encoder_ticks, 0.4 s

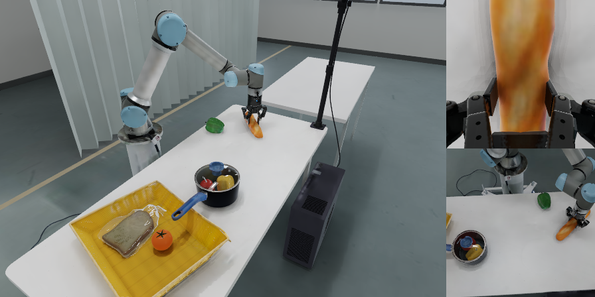R joints 167 -120 -100 -50 90 96, 272 568 23, 0 0 -100, -32 -95 0, 51. Camera 1431 -243 763, -74 40 -54, 47 88 0
3947,680,913,1485,3067,3146,51

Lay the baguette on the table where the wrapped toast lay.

3944,703,918,1455,3066,3145,11
